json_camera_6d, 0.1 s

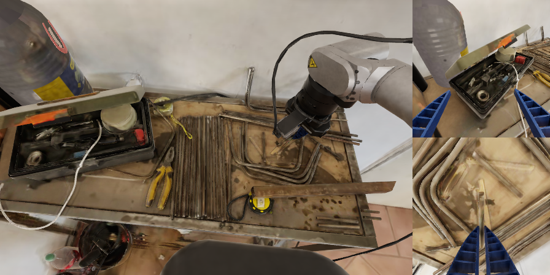R 261 -10 664, 0 49 87, -56 -72 40, 7. L -496 60 441, 52 -58 62, 84 48 -26, 102. Camera 622, 0 -49 -87
{"right": {"position": [0.261, -0.010, 0.664], "rotation": [-0.827, 0.491, -0.274, -0.562, -0.723, 0.401], "gripper": 0.007}, "left": {"position": [-0.496, 0.060, 0.441], "rotation": [0.150, -0.657, -0.739, 0.839, 0.480, -0.256], "gripper": 0.102}}

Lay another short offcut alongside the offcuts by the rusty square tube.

{"right": {"position": [0.271, -0.003, 0.656], "rotation": [-0.851, 0.457, -0.260, -0.526, -0.740, 0.419], "gripper": 0.000}, "left": {"position": [-0.496, 0.060, 0.441], "rotation": [0.150, -0.657, -0.739, 0.839, 0.480, -0.256], "gripper": 0.102}}
